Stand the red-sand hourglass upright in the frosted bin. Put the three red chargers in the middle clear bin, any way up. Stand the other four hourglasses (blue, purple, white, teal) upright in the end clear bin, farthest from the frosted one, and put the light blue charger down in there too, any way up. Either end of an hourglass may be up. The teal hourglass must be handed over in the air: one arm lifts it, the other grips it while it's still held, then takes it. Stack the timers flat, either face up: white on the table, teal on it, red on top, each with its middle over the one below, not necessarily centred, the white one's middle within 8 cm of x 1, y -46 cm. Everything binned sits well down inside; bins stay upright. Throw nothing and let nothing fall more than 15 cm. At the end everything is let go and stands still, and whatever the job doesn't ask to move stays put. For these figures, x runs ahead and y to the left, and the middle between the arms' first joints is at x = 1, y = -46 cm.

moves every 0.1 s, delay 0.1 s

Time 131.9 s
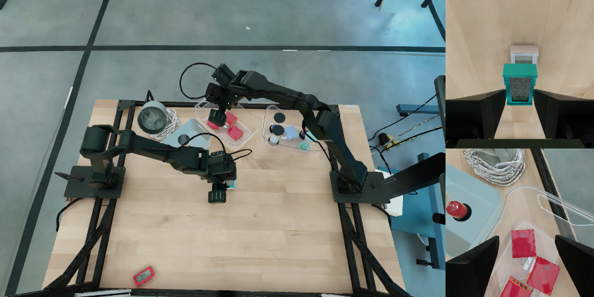C566 R490701385450585514526500597063 L506724319549587501497501600033

hold
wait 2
L500506500
L501516500
L501519500
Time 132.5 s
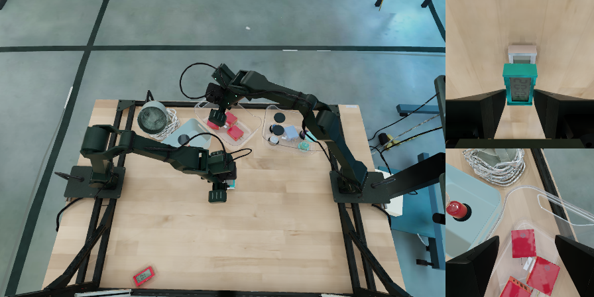C566 R490701385450585514526500597063 L506726319549587501497501600033

L500511500
L500502500
hold
hold
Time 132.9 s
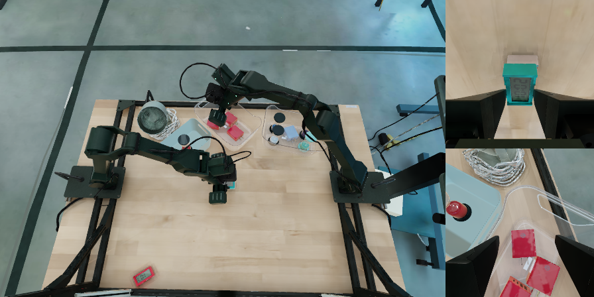C566 R490701385450585514526500597063 L506730319549587501497501600033

hold
L500500500500500500540
L500500500499500500540
L500500500500500500540
L500500500500500500524
L500500500500500500509
